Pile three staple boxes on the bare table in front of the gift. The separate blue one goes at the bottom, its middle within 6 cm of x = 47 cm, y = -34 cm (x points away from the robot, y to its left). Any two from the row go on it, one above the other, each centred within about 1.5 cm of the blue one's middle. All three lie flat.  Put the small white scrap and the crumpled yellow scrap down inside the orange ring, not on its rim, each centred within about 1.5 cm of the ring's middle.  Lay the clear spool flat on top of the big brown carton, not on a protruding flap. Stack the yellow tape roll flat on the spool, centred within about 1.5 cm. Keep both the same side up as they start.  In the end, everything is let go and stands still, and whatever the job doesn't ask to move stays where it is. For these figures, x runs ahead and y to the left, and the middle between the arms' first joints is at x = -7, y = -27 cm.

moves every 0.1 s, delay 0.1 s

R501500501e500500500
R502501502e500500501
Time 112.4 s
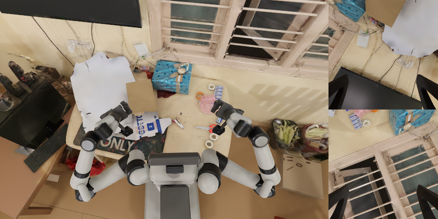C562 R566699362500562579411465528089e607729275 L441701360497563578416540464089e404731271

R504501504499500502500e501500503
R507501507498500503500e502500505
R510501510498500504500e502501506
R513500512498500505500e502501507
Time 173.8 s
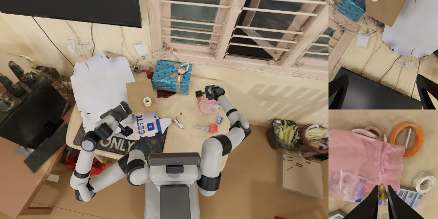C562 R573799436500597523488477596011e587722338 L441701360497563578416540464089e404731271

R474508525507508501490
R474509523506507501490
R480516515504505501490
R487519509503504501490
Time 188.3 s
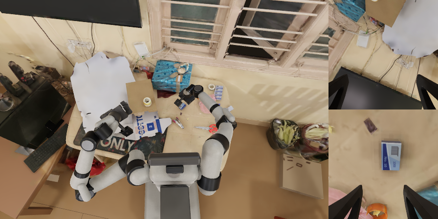C562 R535799425502600503431499573053e575723346 L441701360497563578416540464089e404731271

R537496495502502497500
R538496495502502497500
R525497497
R524498497501501498500
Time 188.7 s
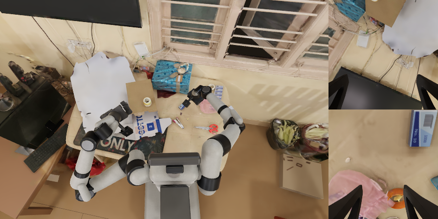C562 R550798423507600504435501576053e583720342 L441701360497563578416540464089e404731271

R527498497502500499500
R537499496502501498500
R528500496501502498500
R524500497501502498500
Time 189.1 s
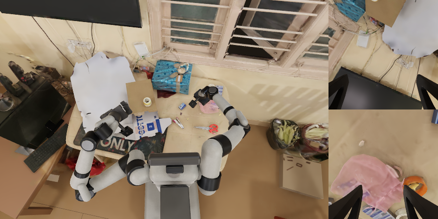C562 R562797422509599506436501577053e588717339 L441701360497563578416540464089e404731271

R527499497502501498500
R536499496502501497500
R528500496501502498500
R526501496501502498500
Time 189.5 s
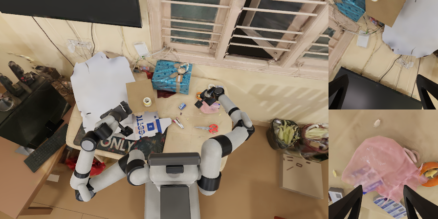C562 R572797421512599509438501578053e591715336 L441701360497563578416540464089e404731271

R530502495502501498500
R540502494502502497500
R531501495501503497500
R528501497501502498500
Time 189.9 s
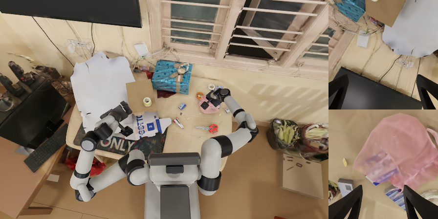C562 R583797420514598511439500579053e594714333 L441701360497563578416540464089e404731271

R530500497502502498500
R539501495501503497500
R530501495500502498500
R528503497501502498500
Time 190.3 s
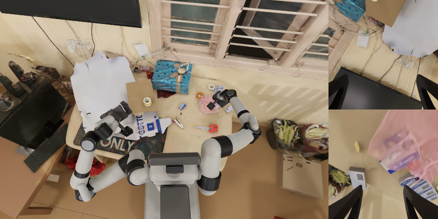C562 R595797419517598512441501581053e596713331 L441701360497563578416540464089e404731271

R530506497502502498500
R537508495502502497500
R526506494
R519509496500502499500
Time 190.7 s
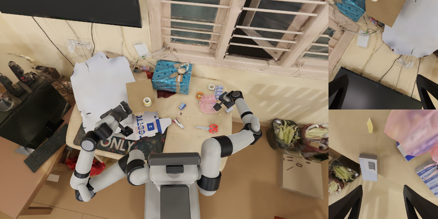C562 R606799418520597514443500582053e597713330 L441701360497563578416540464089e404731271

R516511499501502499500
R515514498
R511514496500500499500
R507509498
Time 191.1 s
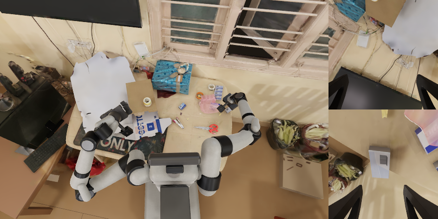C562 R613803417523596514445501583053e597715331 L441701360497563578416540464089e404731271

R502508500
R501508501
R499509500
R499509499
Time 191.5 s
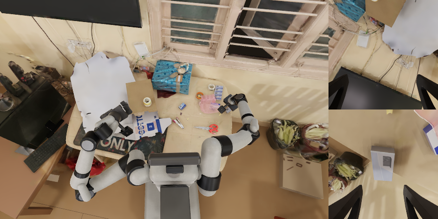C562 R615806417523596515445500583053e596717331 L441701360497563578416540464089e404731271

R500509499501501500500
R501509500
R501507500
R500504500
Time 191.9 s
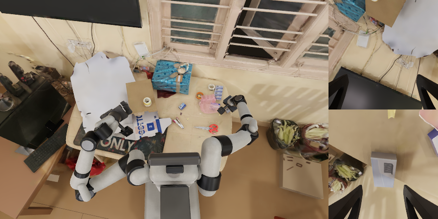C562 R615808417523596515445500584053e595719332 L441701360497563578416540464089e404731271

hold
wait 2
R499504500
R497508500
R496510499
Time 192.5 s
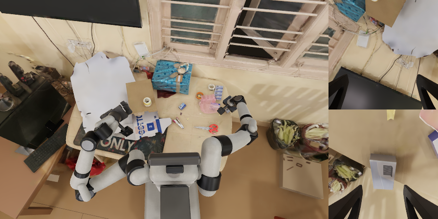C562 R615810417523596515445500584053e595720332 L441701360497563578416540464089e404731271

R497508499
R499507500
R501507500
R500508500
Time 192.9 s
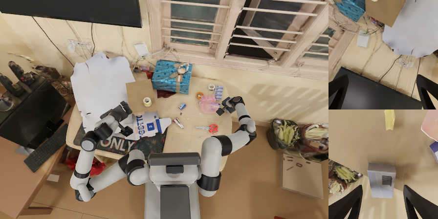C562 R614813417523596515445500584053e594721332 L441701360497563578416540464089e404731271

R499506500
R499503500500500500468
R500500501500500500468
R500500500500500500481
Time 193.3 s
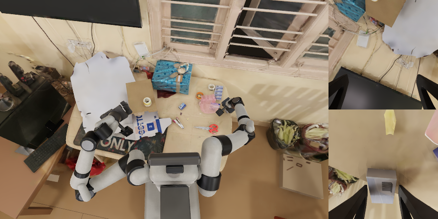C562 R614815417523596515445500584035e593723333 L441701360497563578416540464089e404731271

R500500500500500500491
R499500500500500500491
R500500500500500500491
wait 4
R500497501
R500494501
R501488501
R501483502
